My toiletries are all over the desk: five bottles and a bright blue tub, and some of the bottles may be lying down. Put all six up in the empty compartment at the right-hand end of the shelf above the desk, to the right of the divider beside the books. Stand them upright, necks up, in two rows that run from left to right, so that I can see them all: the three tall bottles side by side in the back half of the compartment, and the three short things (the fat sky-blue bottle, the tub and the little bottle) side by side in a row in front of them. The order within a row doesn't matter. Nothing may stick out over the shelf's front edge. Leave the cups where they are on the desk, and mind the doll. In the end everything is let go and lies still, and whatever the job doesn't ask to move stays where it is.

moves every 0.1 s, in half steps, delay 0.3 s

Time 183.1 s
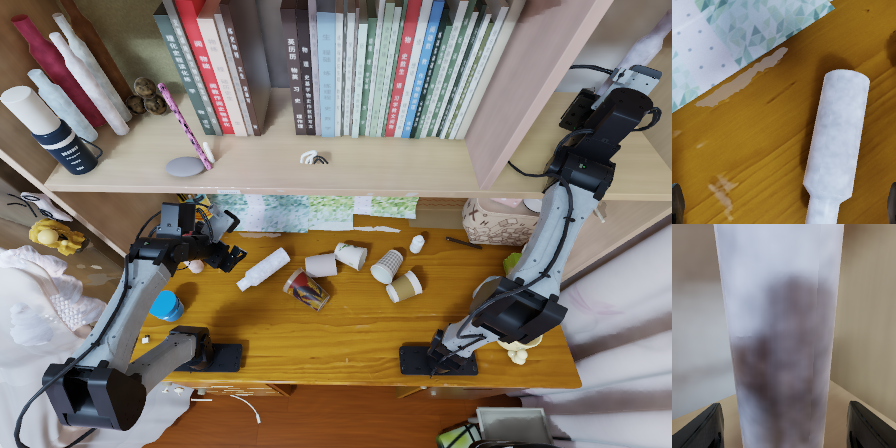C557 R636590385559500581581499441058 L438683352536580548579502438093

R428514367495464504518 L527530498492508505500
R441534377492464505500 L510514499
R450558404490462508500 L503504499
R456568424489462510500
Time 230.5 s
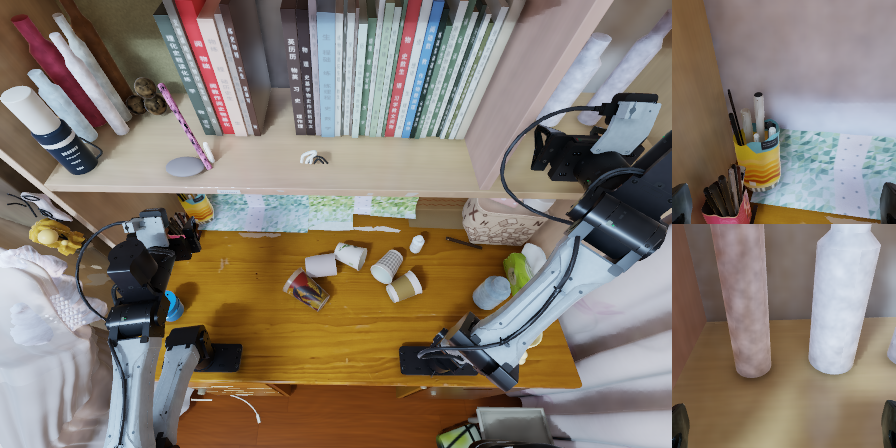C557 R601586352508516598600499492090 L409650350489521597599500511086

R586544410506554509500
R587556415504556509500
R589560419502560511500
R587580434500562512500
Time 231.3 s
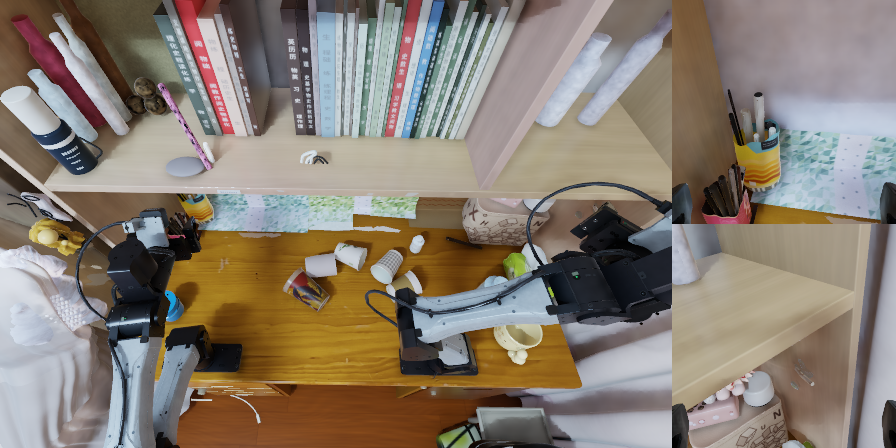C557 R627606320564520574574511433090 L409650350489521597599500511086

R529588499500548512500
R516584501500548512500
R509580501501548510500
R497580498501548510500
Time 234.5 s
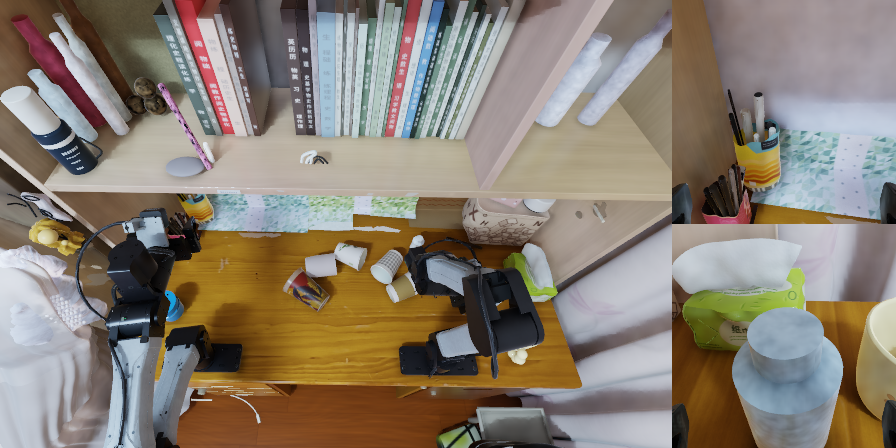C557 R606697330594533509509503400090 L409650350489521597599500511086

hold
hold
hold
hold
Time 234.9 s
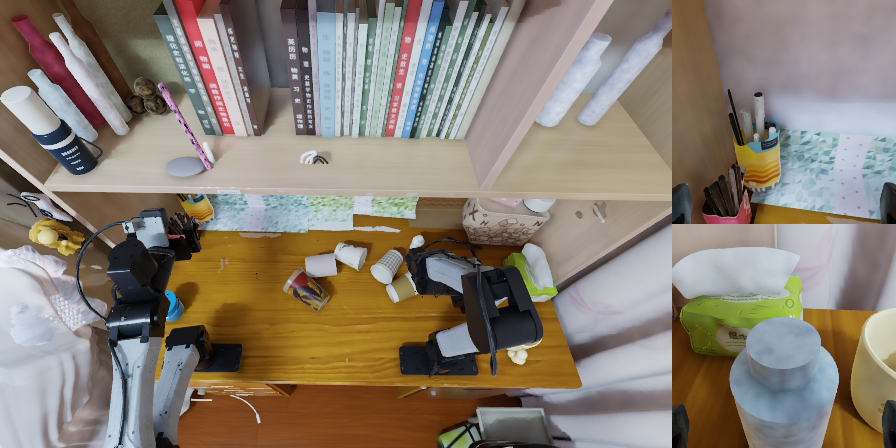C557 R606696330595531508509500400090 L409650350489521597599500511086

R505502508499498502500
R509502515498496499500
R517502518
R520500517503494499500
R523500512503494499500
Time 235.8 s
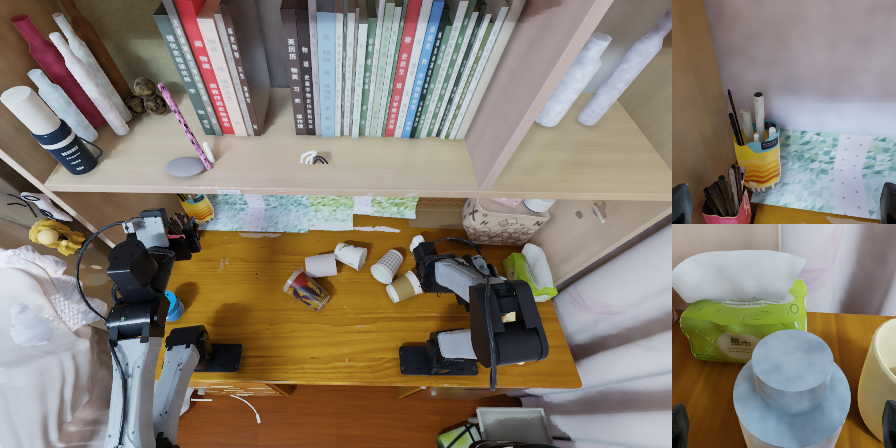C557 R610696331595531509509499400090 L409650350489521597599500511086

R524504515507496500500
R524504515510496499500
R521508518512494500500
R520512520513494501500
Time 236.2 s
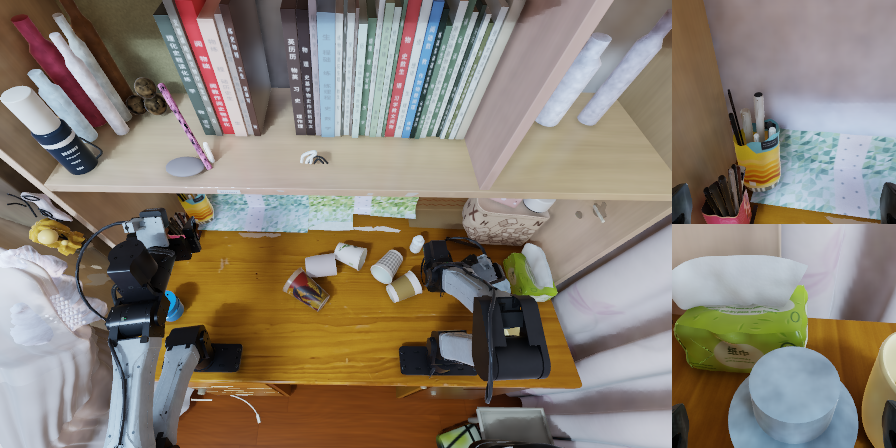C557 R614696332595531508509498400090 L409650350489521597599500511086

R519514522515494502500
R517516525517494504500
R516520524517494504500
R512528522517494504500
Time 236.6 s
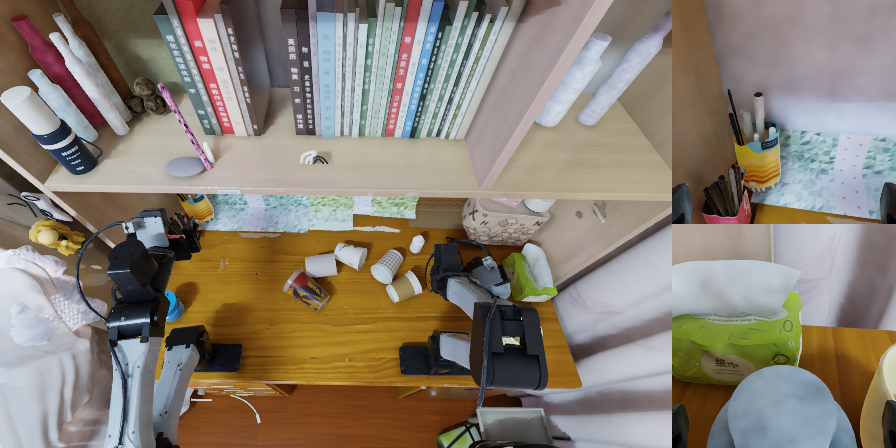C557 R618698331595529507508498400090 L409650350489521597599500511086

R510530521517494504500
R509534520518494502500
R507536519518494502500
R504538517515494502500
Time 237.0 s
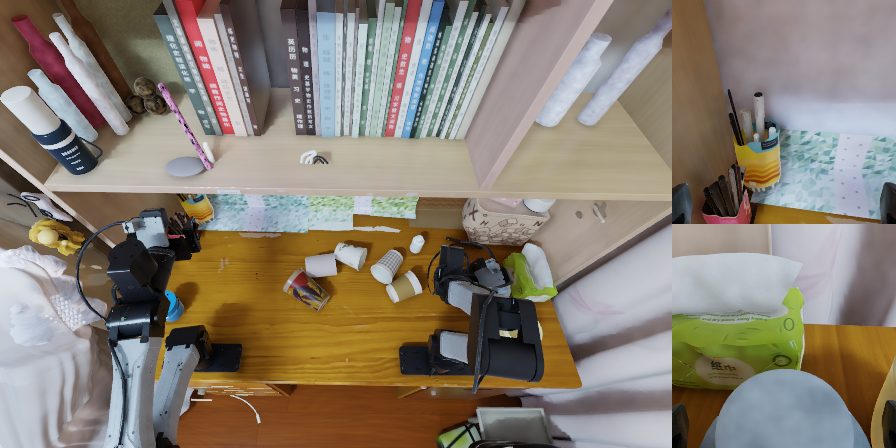C557 R621701331595529506507499400090 L409650350489521597599500511086

R502536515512494503500
R500530512510494504500
R498528506507494504500
R498516506508494503490
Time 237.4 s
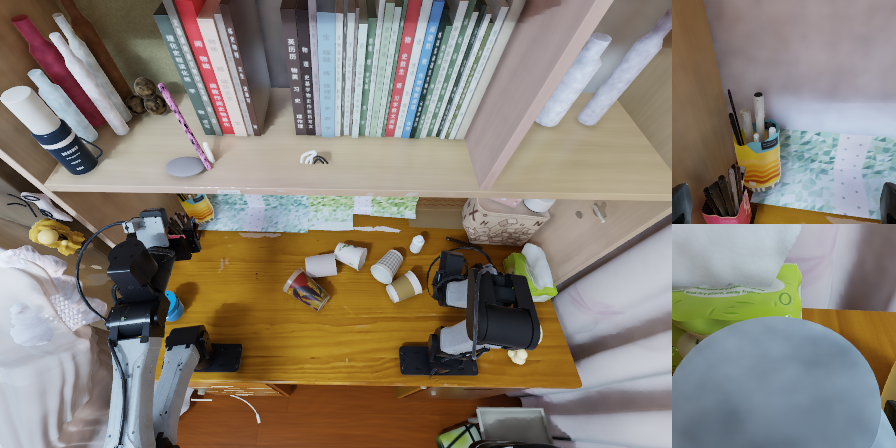C557 R622709331595529505506497400090 L409650350489521597599500511086

R499508509510494504490
R500502512512494503494
R498500511512496503500
R498502511510496504500
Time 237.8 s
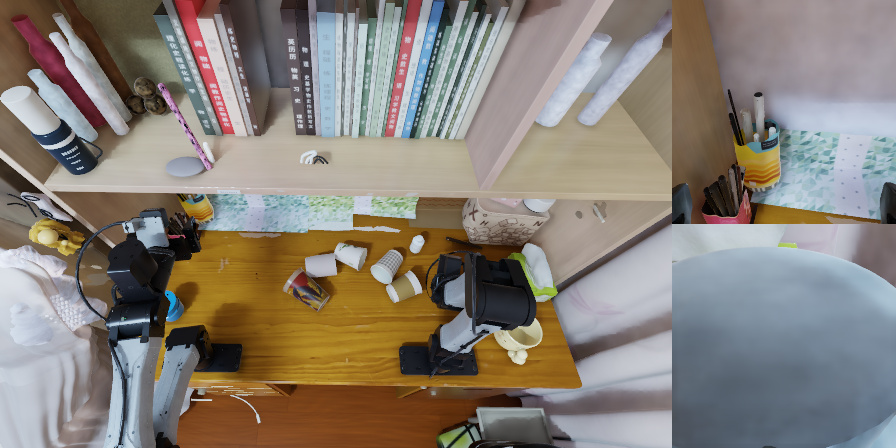C557 R622713330595530505507495400083 L409650350489521597599500511086

R497502508510496504500
R498502503502496504460
R498502496498496503460
R496492491491498504460
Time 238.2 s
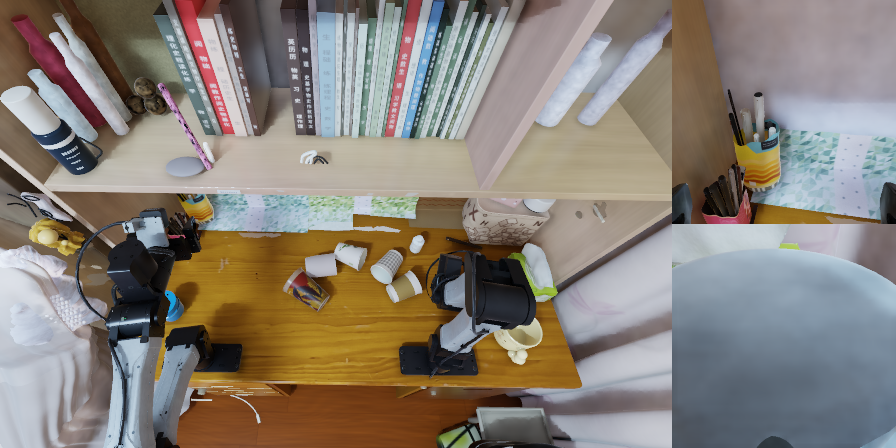C557 R622713330595530505507496400080 L409650350489521597599500511086

R495486485485498505460
R496470481479498503460
R497456479476500504490
R496422495476494504490
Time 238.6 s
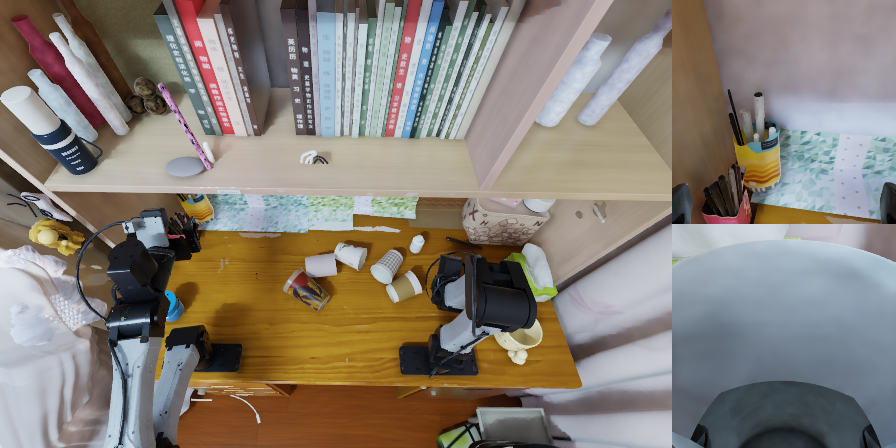C557 R621713330595532507509497400068 L409650350489521597599500511086

R494394510476490504490
R498354511482484505490
R503332502483480508490
R508316484486478508490
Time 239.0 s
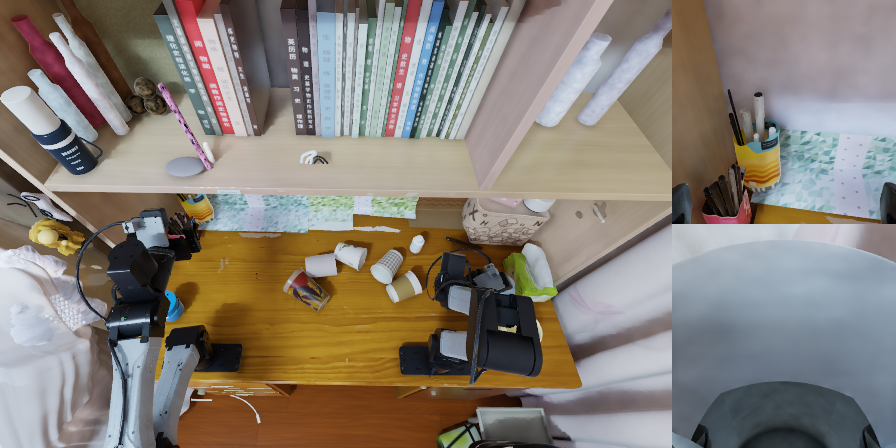C557 R621704329594534507511491401068 L409650350489521597599500511086

R512312470487476509490
R512320463487474509490
R512322463489472507490
R512320470491472504490
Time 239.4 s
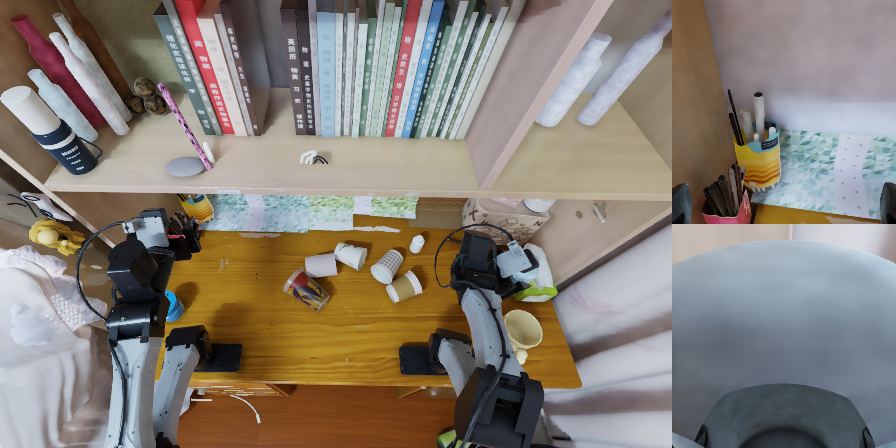C557 R622675331592535516518495402068 L409650350489521597599500511086

R511314479493470503490
R511306486498472499490
R512308496500472496490
R508334505502474494490
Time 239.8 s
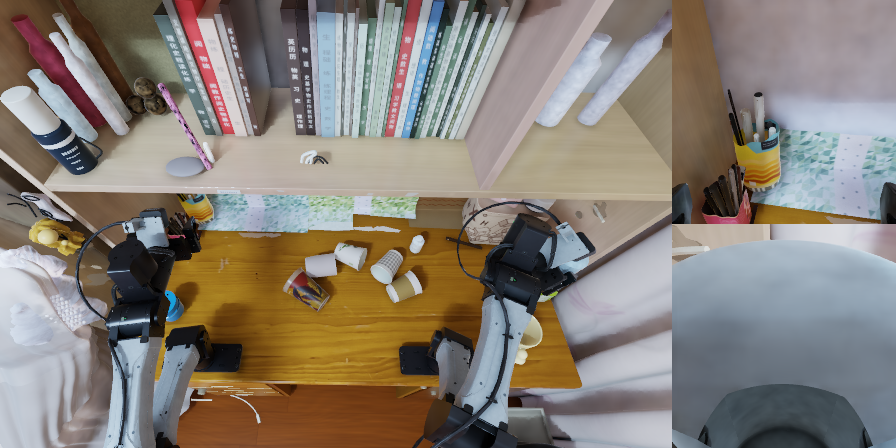C557 R627643323591536522524497403068 L409650350489521597599500511086

R503352507504478490490
R499386509506484490490
R498408506508488488490
R497444505506492490490
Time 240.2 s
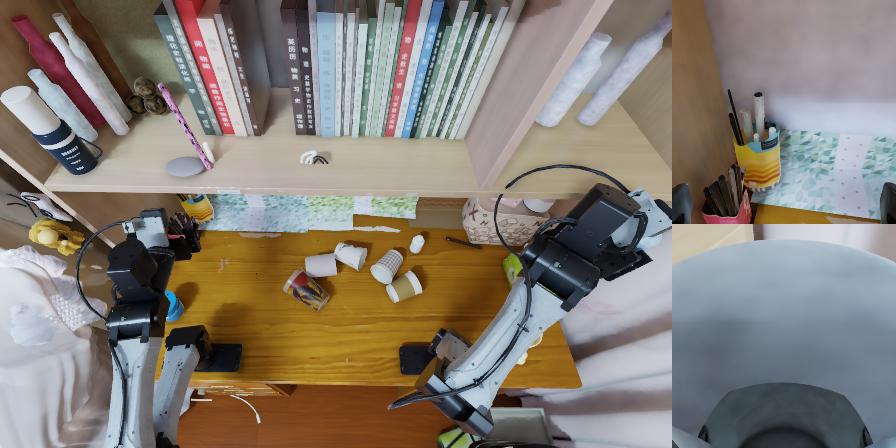C557 R632613320590533527529498404068 L409650350489521597599500511086

R492460497508494491490
R489468498508496491490
R489466498508496491490
R491464499509496489490
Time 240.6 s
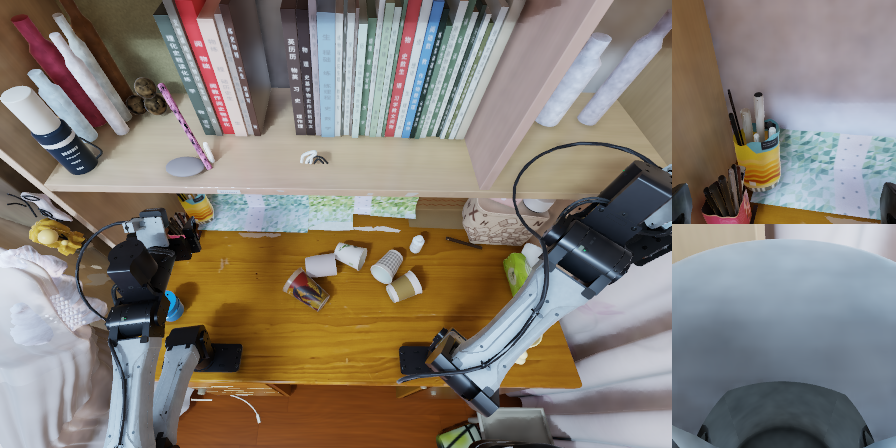C557 R634603322589532531533498406068 L409650350489521597599500511086

R492464497509498489490
R492466497509498489490
R494470498508498491490
R497476498507500493490
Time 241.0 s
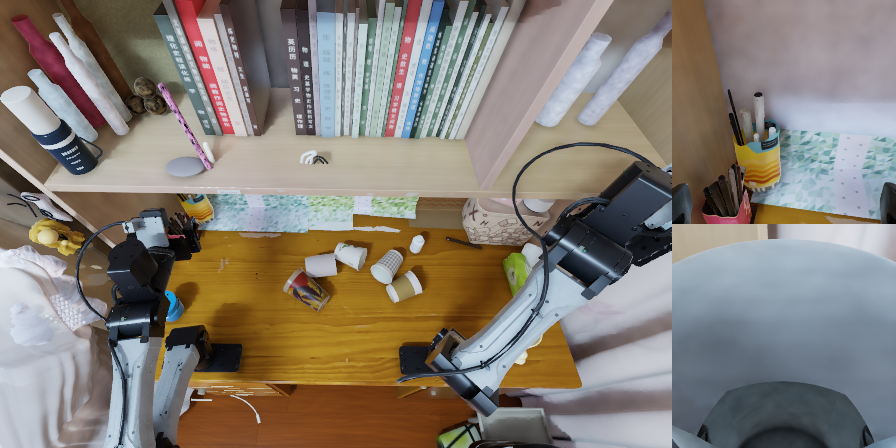C557 R633603322589533532534497406068 L409650350489521597599500511086

R500484500505500496490
R502492501
hold
R502502504
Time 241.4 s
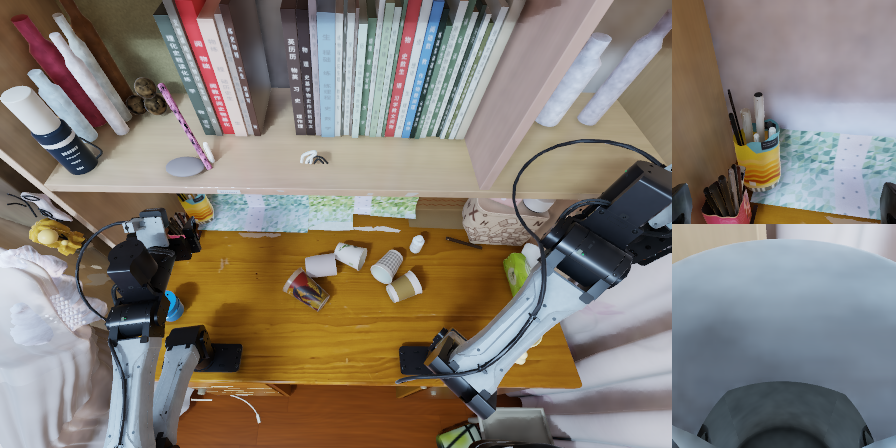C557 R632600321590529533535499406068 L409650350489521597599500511086

R502506504
R503506502
R503504502
R502504501
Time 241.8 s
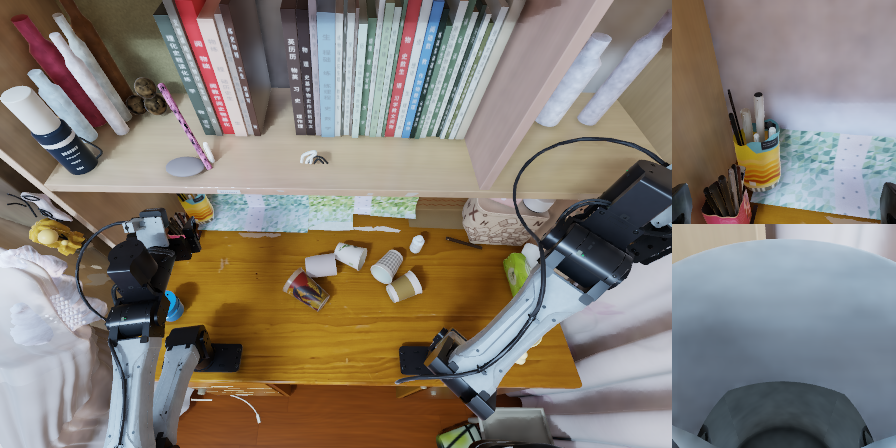C557 R632598321590528533534499406068 L409650350489521597599500511086

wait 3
R497494508497492501490
R494486517493484503490
R497464531493478503490
R503454540493476503490
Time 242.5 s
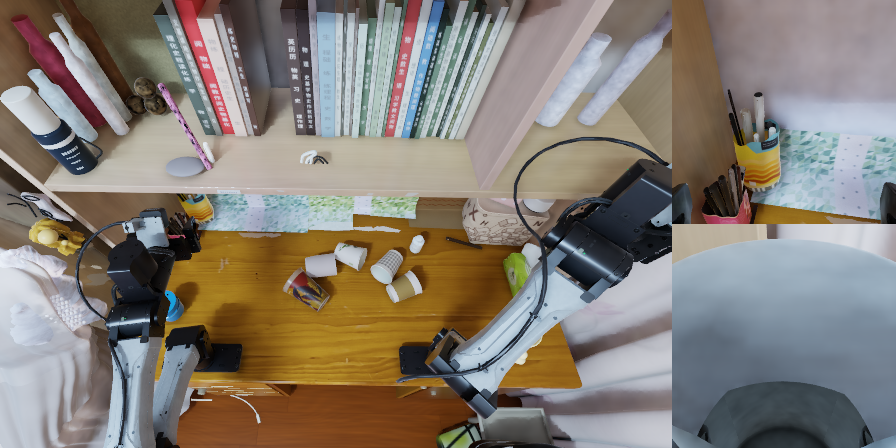C557 R633599321590528533535499406068 L409650350489521597599500511086

R510458556493472503490
R515472569492470505490
R522488599491464506490
R528496624493460507490
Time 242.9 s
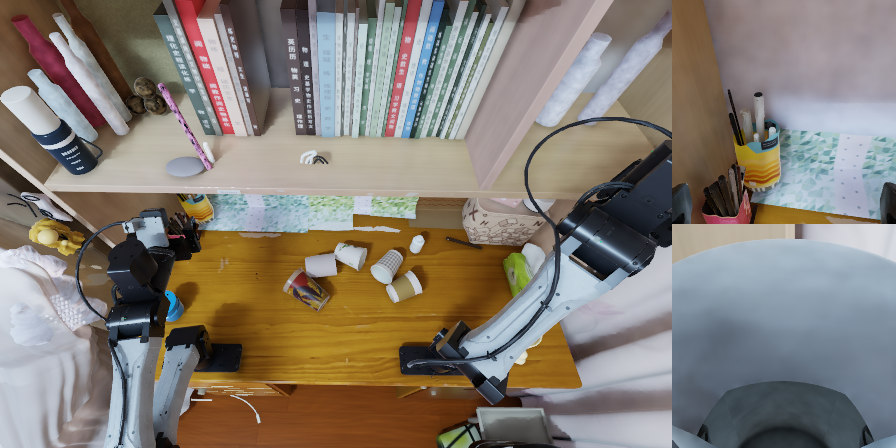C557 R633589326587525541543500410068 L409650350489521597599500511086

R534512640493460507490
R532522648494462506490
R526532623494470506490
R520528598496476502490
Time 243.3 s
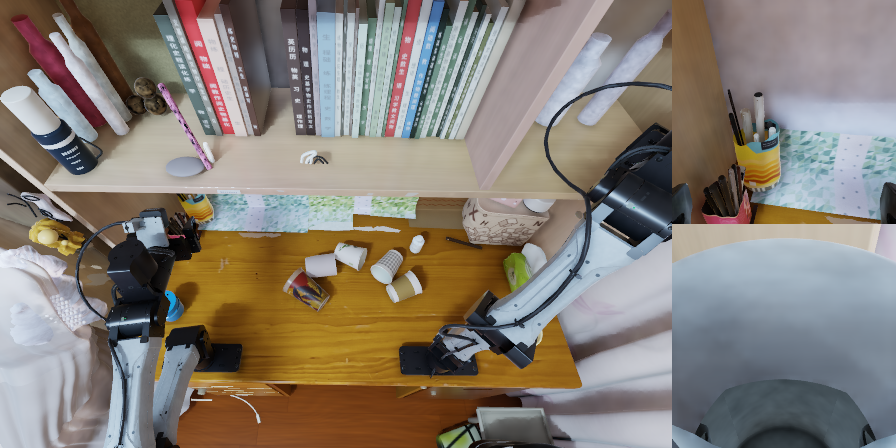C557 R639582341580524554556500417068 L409650350489521597599500511086

R509520560500484500490
R502510537502490497490
R498512522502494497490
R492506509503494495490
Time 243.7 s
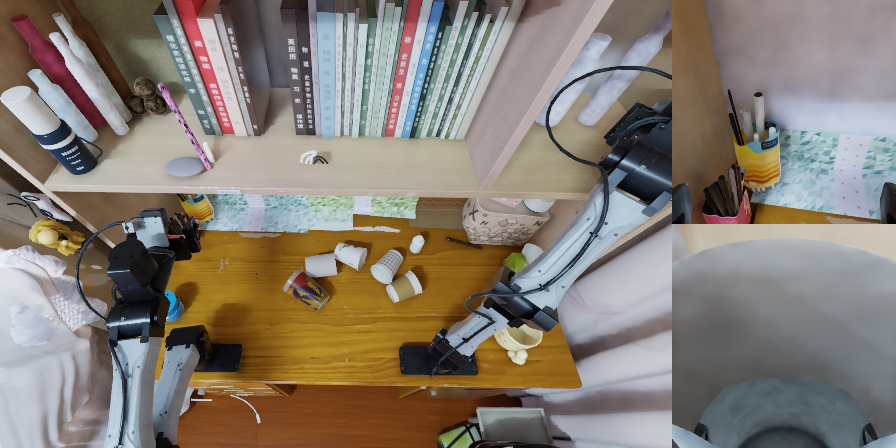C557 R644588359571529564567501425068 L409650350489521597599500511086

R485502498503496495490
R483498494503496495490
R484492495503496495490
R488490497503496495490
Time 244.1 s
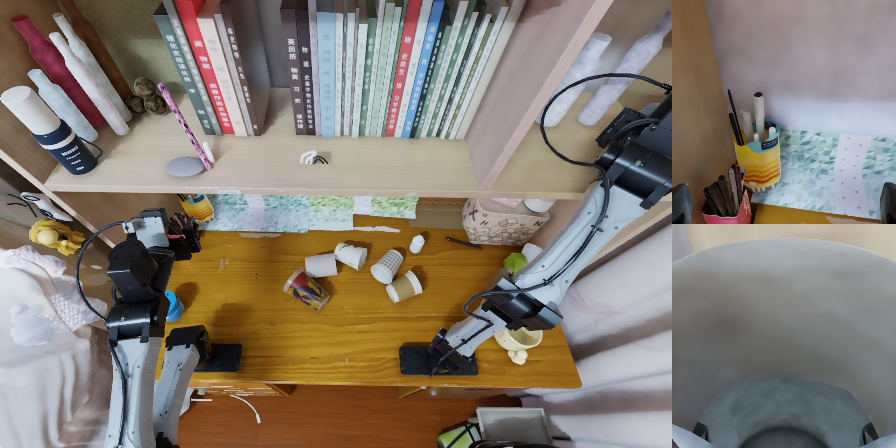C557 R647594364569533565569501427068 L409650350489521597599500511086

R490490501
R490494501
R491492499
R491494499
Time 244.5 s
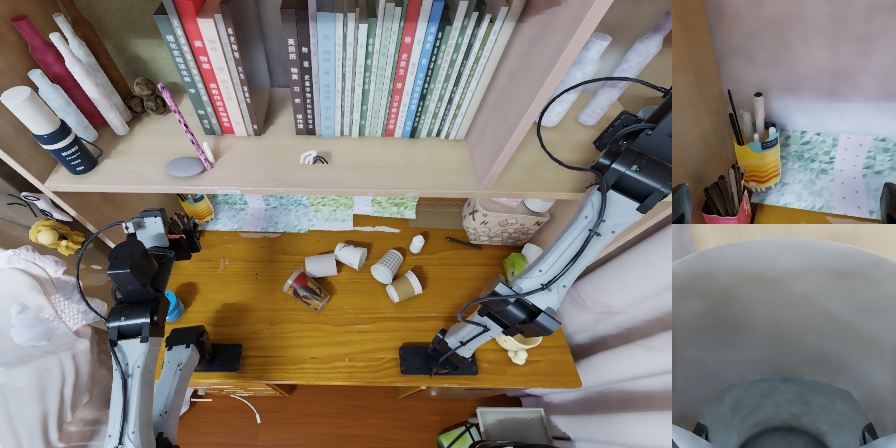C557 R646595363568532565569501428068 L409650350489521597599500511086

R489492498
R492494497
R494496501
hold
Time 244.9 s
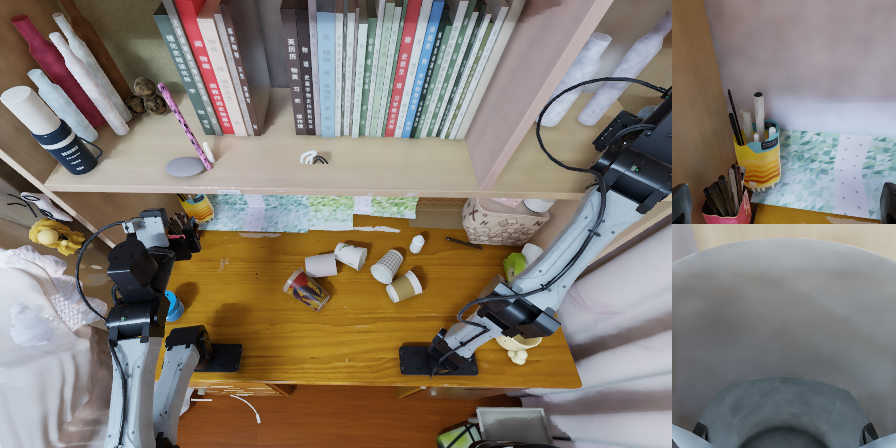C557 R645595363568532566569500428068 L409650350489521597599500511086

R501504503
R503506502
R503506502
R502504501
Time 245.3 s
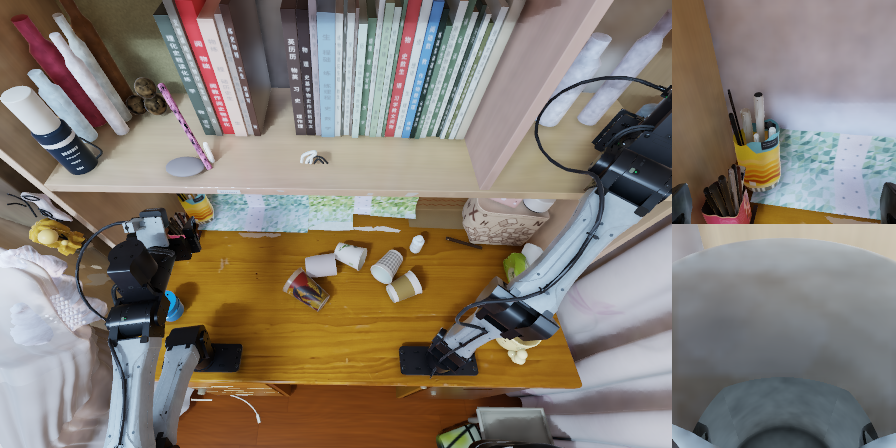C557 R644593363568530567570500429068 L409650350489521597599500511086

R502504501
R502504501
R502504501
R502504501
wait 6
R503502499501500498490
R503508499
R499508497
R495500492
R494504491499500502490
R495504492498500503523
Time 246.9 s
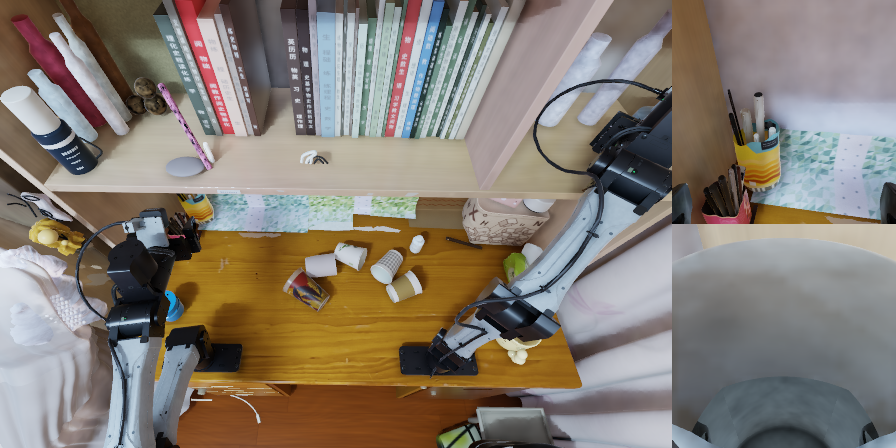C557 R645595364568530567570500429068 L409650350489521597599500511086

R495504492498500503523
R495504492498500503520
R495504492
R495504492
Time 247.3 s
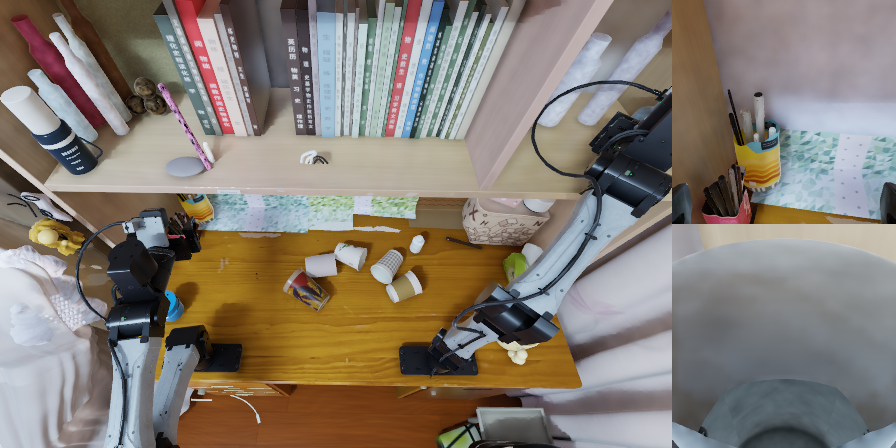C557 R645595364568529567570500429080 L409650350489521597599500511086

R495504492
R477508473494500506500
R459514453492502509500
R420502428491494506500
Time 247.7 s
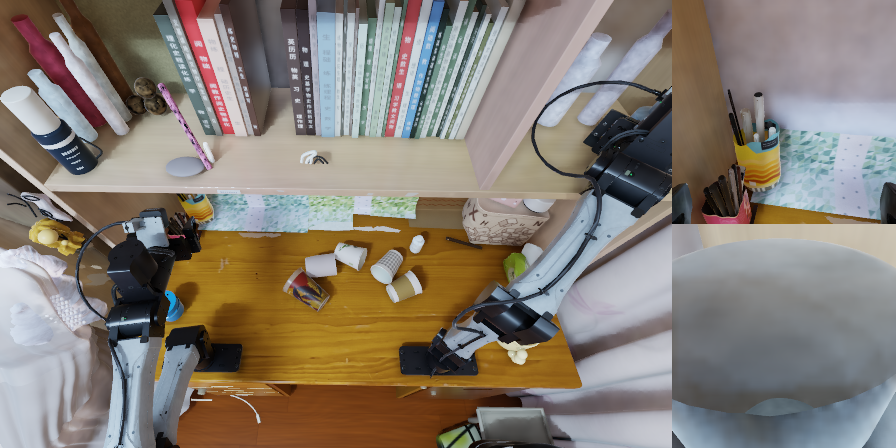C557 R645595363568529567570500429090 L409650350489521597599500511086

R393492411494488506500
R387488402494480501486
R397494401493472500486
R430514413489470498493
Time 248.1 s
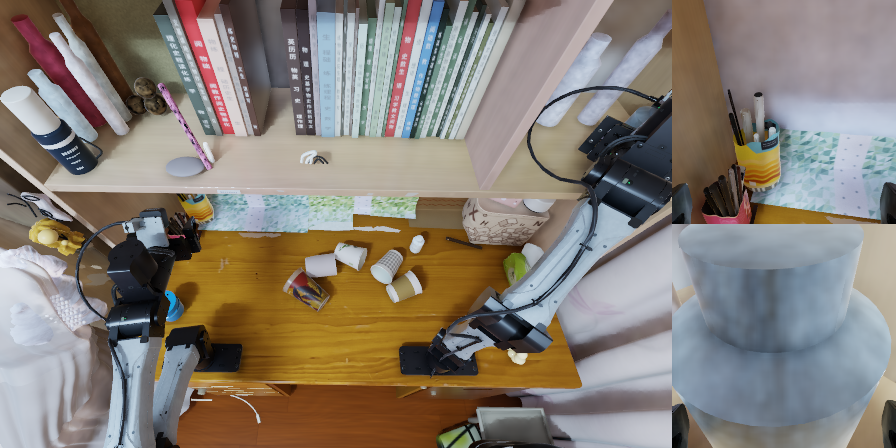C557 R638594356567532567571500429090 L409650350489521597599500511086

R457532430487468499500
R476548452485466498500
R488558464484464495500
R490572475484462495500
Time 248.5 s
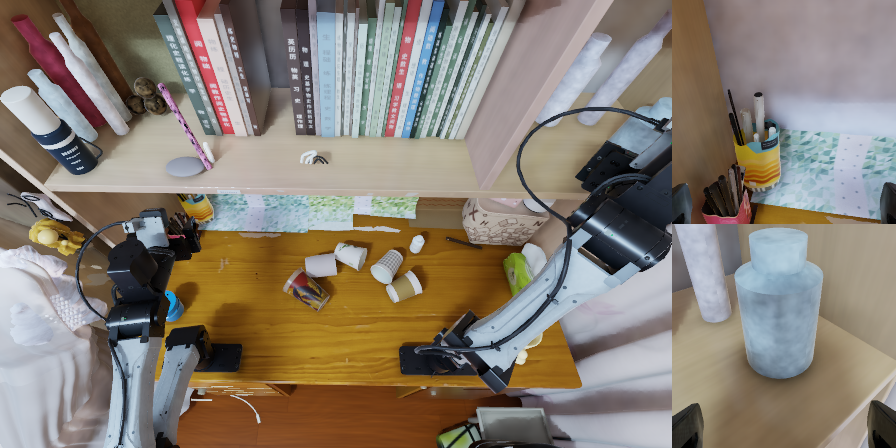C557 R623588336564527572576497435077 L409650350489521597599500511086

R488576481486462491500
R484598499489456491500
R483614513491454492500
R479630534493448493500
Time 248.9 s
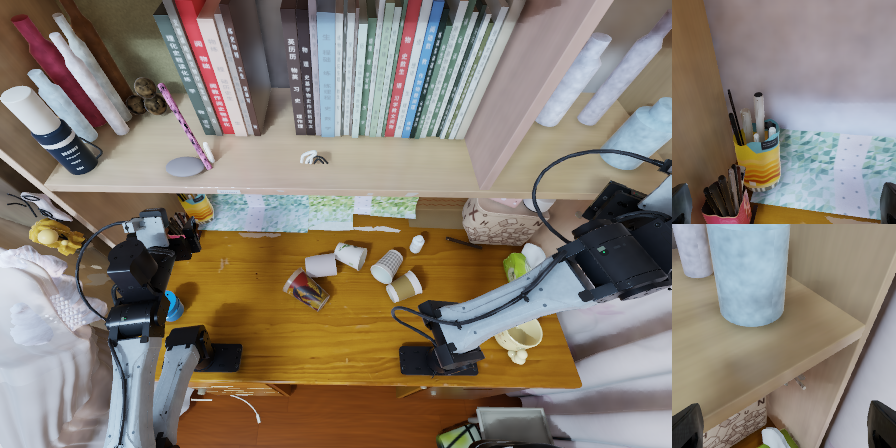C557 R624595325560530574579491439077 L409650350489521597599500511086

R481632549494444491500
R478634562495442492500
R472634570498440492500
R466630573499442490500
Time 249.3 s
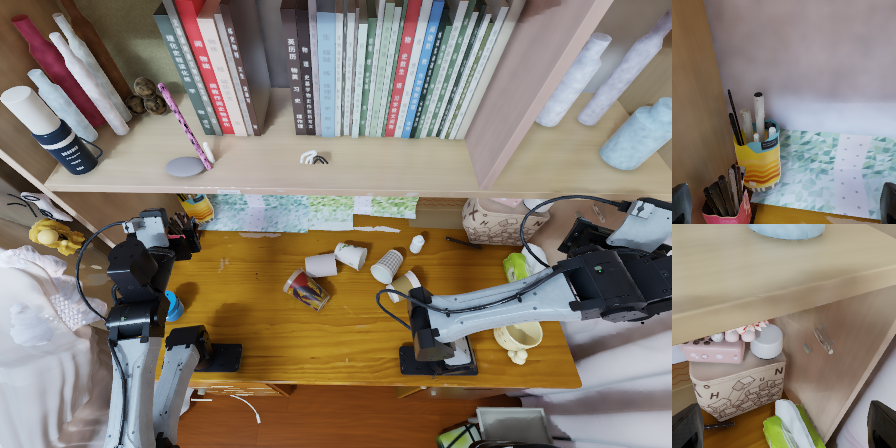C557 R621616325545535582589490456077 L409650350489521597599500511086

R463628574502444489500
R457624575502444489500
R455624575504444490500
R448624574505444492500
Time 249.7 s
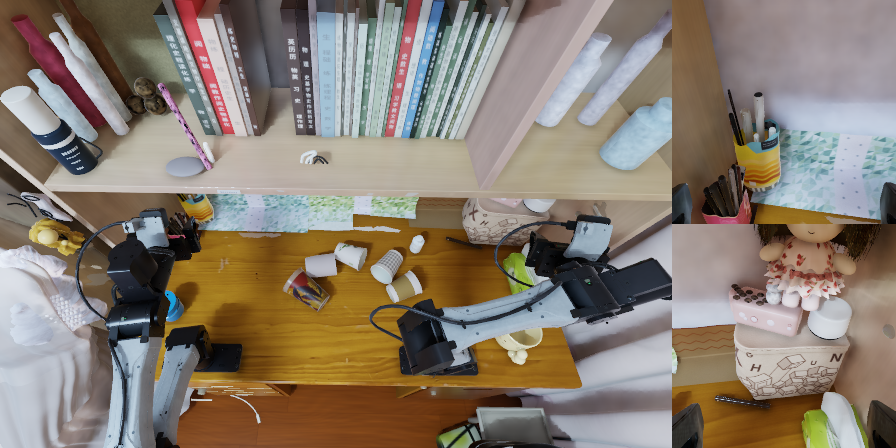C557 R616640335518539590598491484077 L409650350489521597599500511086

R447630573504446493500
R439630570506446494500
R433628569507446493500
R425626562506448494500
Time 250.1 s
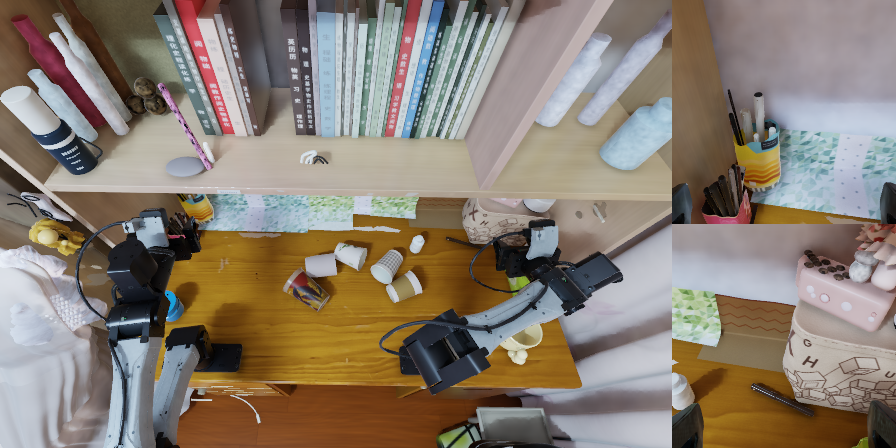C557 R607662346492540591599491513077 L409650350489521597599500511086

R417626556507448497500
R414620542504452500500
R411616531502456504500
R423592513497466508500
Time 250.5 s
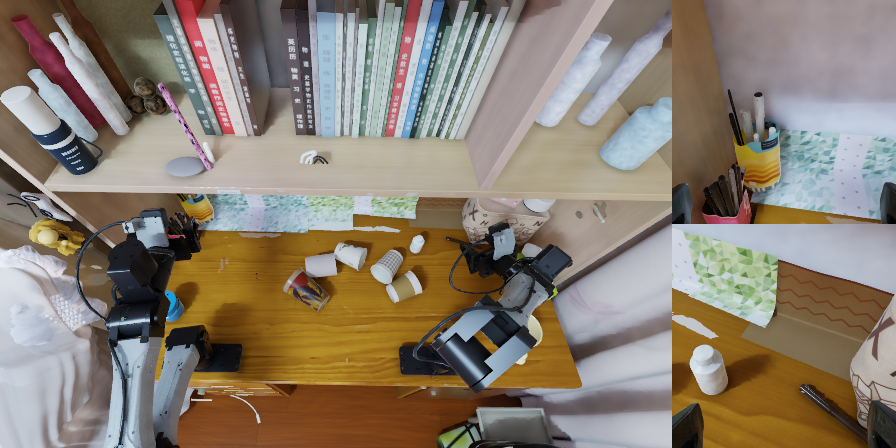C557 R596684356466542584591492540077 L409650350489521597599500511086

R433572500495474511500
R458538495496484510500
R472522492499490509500
R479512489499494509500
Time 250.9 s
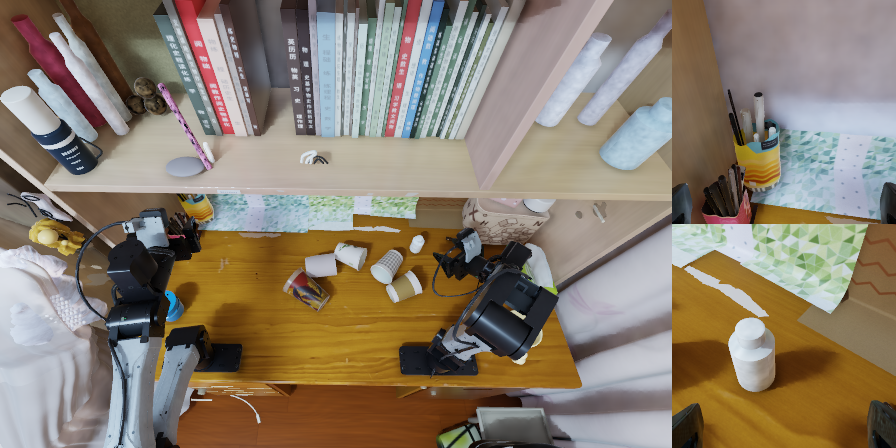C557 R583702361448544574581496559077 L409650350489521597599500511086

R480510487499494509500
R478512486496494510500
R476512485495494511500
R480512487494496510500
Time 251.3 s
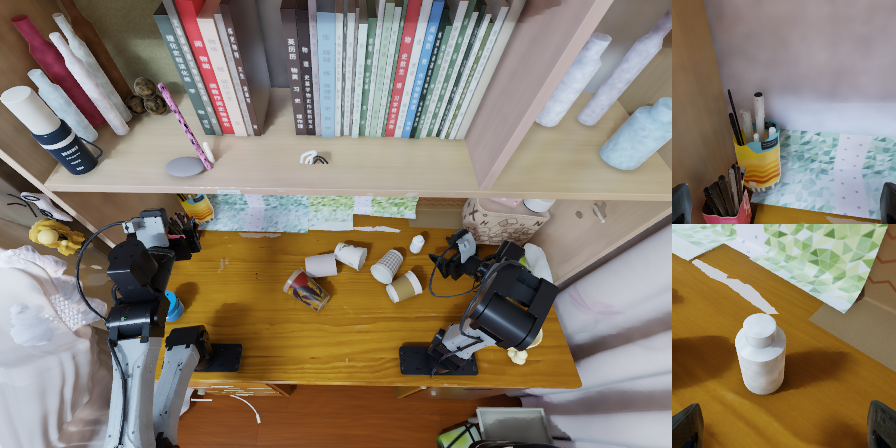C557 R582705362446544572579495561077 L409650350489521597599500511086

R485508490495498508500
R491504492497498505500
R496502495
hold
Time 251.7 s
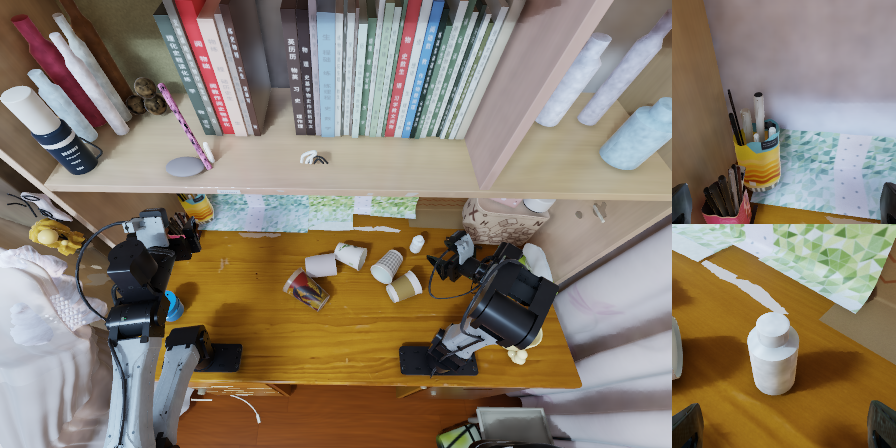C557 R580706360444543571578497563077 L409650350489521597599500511086

hold
hold
hold
hold
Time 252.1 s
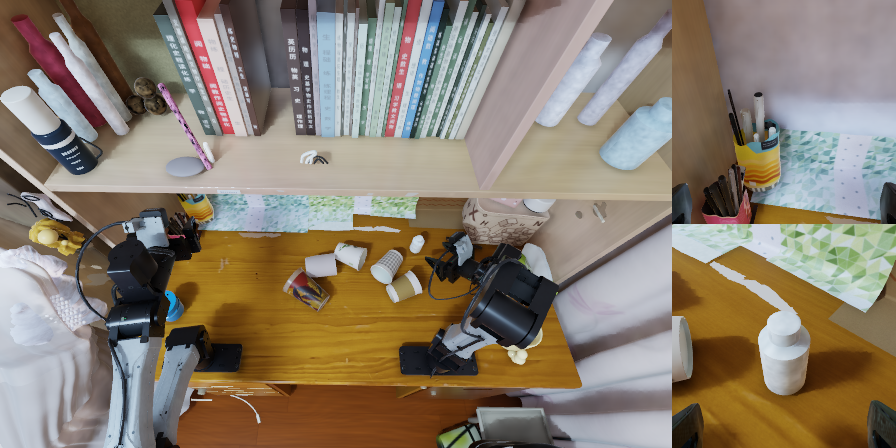C557 R579706360442542570577500564077 L409650350489521597599500511086

R504500517504504498500
R506500532508508495500
R498506541508508495500
R493512545506508494500
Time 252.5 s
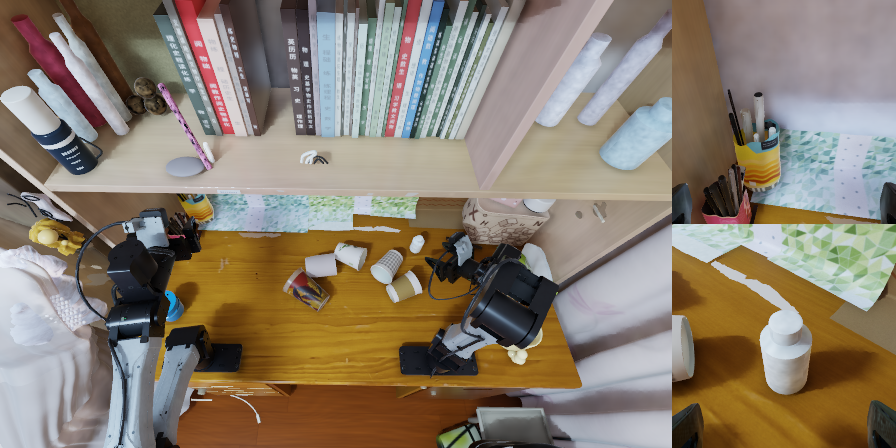C557 R579706360442542570577500564076 L409650350489521597599500511086

R493516548504510493500
R494516551505512492500
R490518553504512493500
R488520556504512493500
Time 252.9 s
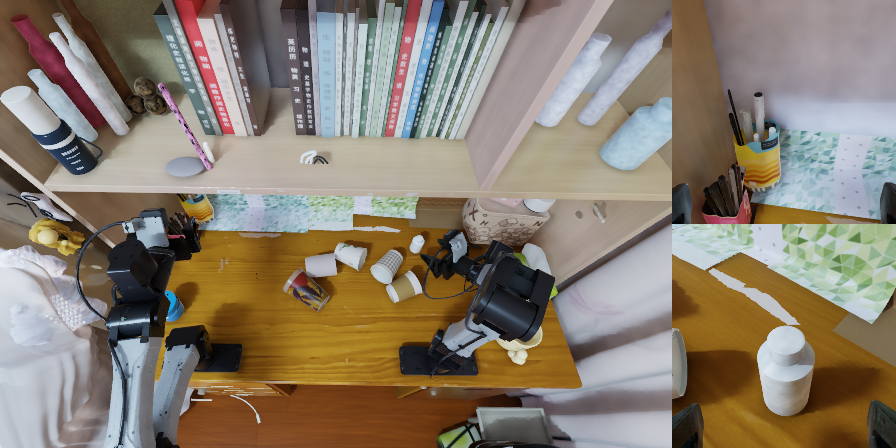C557 R575708363441540570577500564076 L409650350489521597599500511086

R485524554504510493500
R484526551503510495500
R487522539503508495500
R491518532500506496500
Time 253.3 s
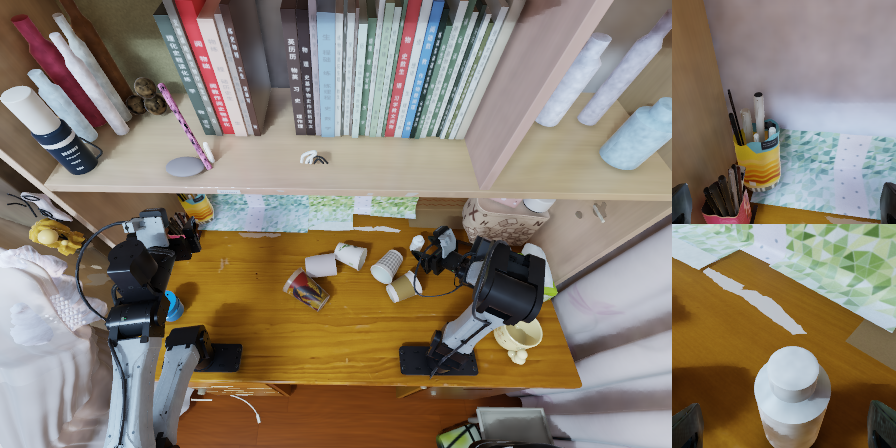C557 R570712369441541569576501565076 L409650350489521597599500511086

R503506525504508493470
R509498523506508494470
R516492524507508493484
R513494520506508494500
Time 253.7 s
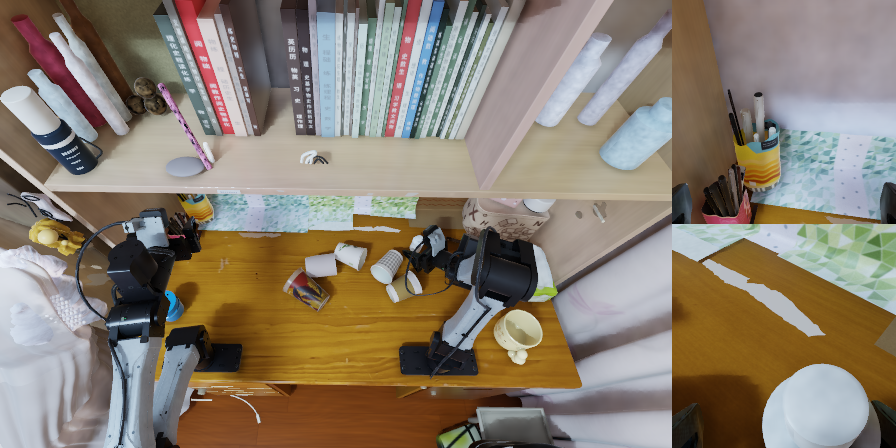C557 R565718371439543567575504566069 L409650350489521597599500511086

R512494519506508494500
R512494519506508494500
R508498510500506496460
R504504500493504500460
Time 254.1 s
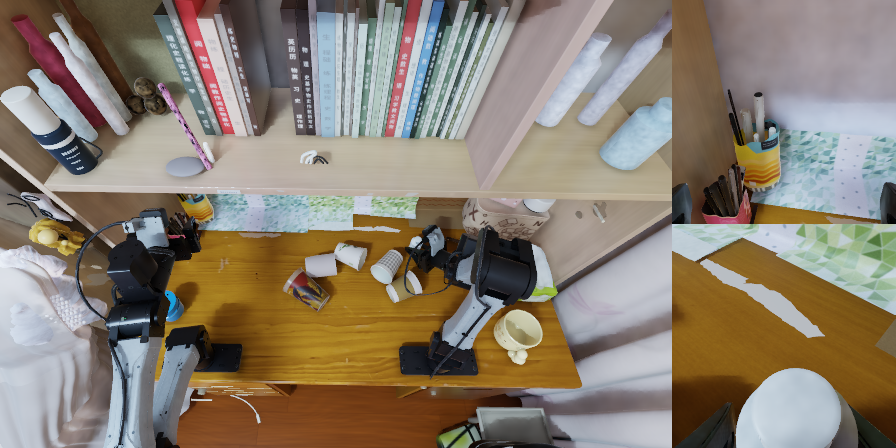C557 R565718372440542568576503565047 L409650350489521597599500511086

R500490488486502503466
R497478482481502504466
R500442474480504506466
R504408474484504506490
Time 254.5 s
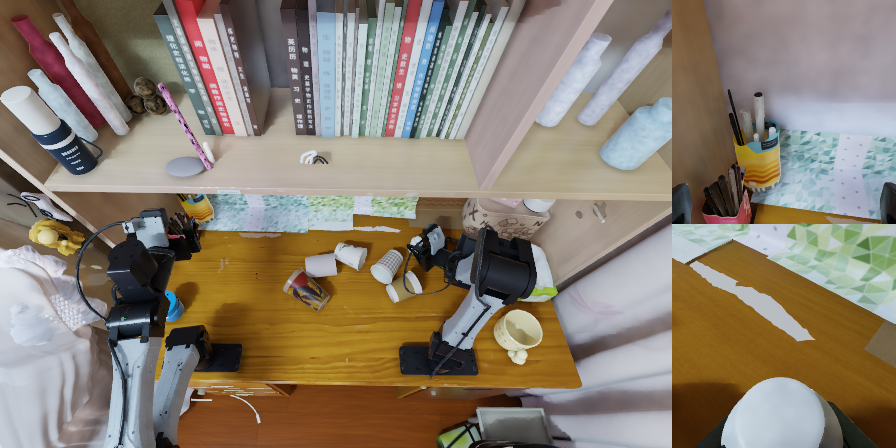C557 R565718373441543569577502564035 L409650350489521597599500511086

R519378470491508504490
R530368460492510505490
R546372439493518507490
R553376424493522507490
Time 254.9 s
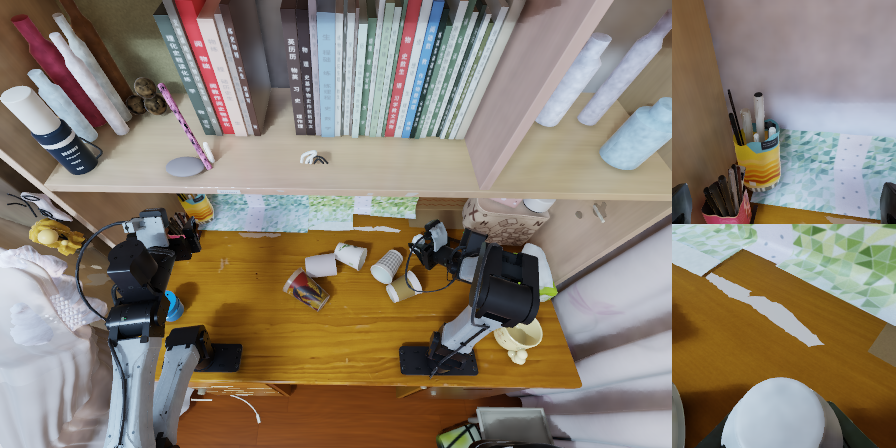C557 R565708371442547567578507562035 L409650350489521597599500511086

R555376409496526510490
R555374402501530510490
R554372397504534509490
R548376395506536509490
